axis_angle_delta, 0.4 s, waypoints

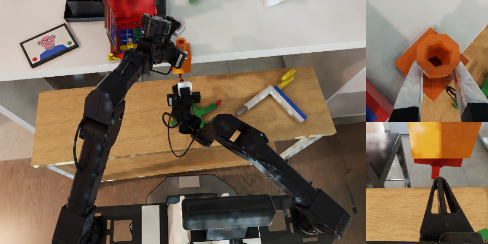R 486 29 -93, 99 5 -13, 5 -100 -1, 0. L 539 30 23, 57 -52 -63, -68 -73 0, 32. Camera 6 55 705, 38 -3 -93, -6 -100 0

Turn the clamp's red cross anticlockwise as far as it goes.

right position: -0.1 1.5 -0.2; rotation: -0.73 0.21 0.65 0.1
left position: 0.5 0.3 -0.1; rotation: 0.53 -0.65 0.54 1.2; gripper: 0.0
